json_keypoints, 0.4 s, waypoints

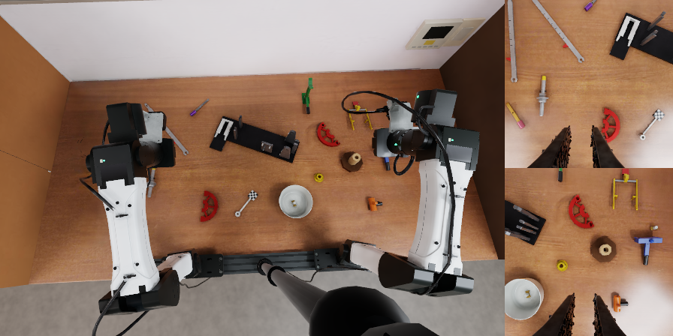R 296 -295 312, 42 1 -91, 1 -100 -1, 12. L 294 274 314, 43 0 -90, 0 -100 0, 13. Camera 29 56 949, 31 -2 -95, -5 -100 0
{"right": {"points": [245.5, -296.5, 420.3, 296.0, -279.0, 311.7, 296.5, -311.1, 311.5]}, "left": {"points": [242.3, 273.6, 422.8, 293.5, 257.3, 314.2, 293.5, 290.5, 314.3]}}

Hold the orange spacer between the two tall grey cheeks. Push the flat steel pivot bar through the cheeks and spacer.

{"right": {"points": [250.9, -308.0, 408.2, 298.3, -290.7, 298.2, 296.0, -322.4, 296.8]}, "left": {"points": [258.1, 275.5, 415.5, 308.9, 257.1, 307.2, 310.0, 289.2, 307.0]}}
